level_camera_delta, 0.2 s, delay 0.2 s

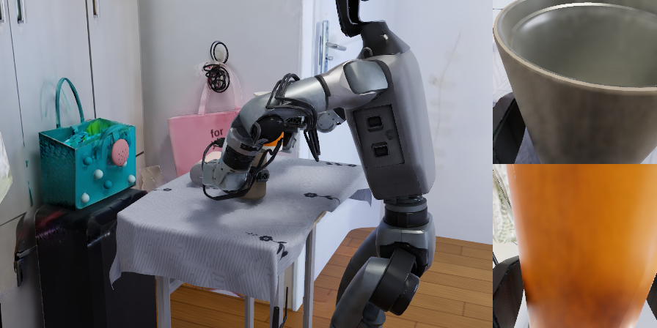R 57 270 1396, -62 -16 -77, 78 -2 -62, 71. L 12 376 1260, 41 26 88, 91 -4 -41, 74. Camera 431, 0 27 96, 100 -1 0

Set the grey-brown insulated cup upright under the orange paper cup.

R500500500500500500498 L496505503503499501498
